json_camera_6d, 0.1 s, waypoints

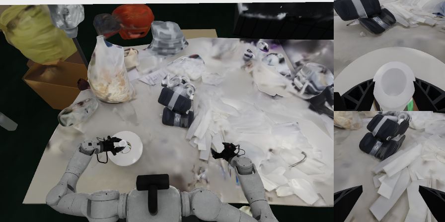R 340 241 1248, -35 -32 88, 91 -34 24, 89. L -312 237 1341, 73 0 69, 45 76 -47, 52. Camera 1416, 1 -53 -85
{"right": {"position": [0.340, 0.241, 1.248], "rotation": [-0.217, -0.886, -0.409, 0.909, -0.336, 0.245], "gripper": 0.089}, "left": {"position": [-0.312, 0.237, 1.341], "rotation": [0.525, -0.645, -0.555, 0.445, 0.764, -0.467], "gripper": 0.052}}

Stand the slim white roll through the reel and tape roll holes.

{"right": {"position": [0.340, 0.241, 1.248], "rotation": [-0.217, -0.886, -0.409, 0.909, -0.336, 0.245], "gripper": 0.089}, "left": {"position": [-0.311, 0.241, 1.347], "rotation": [0.527, -0.643, -0.556, 0.439, 0.766, -0.470], "gripper": 0.012}}
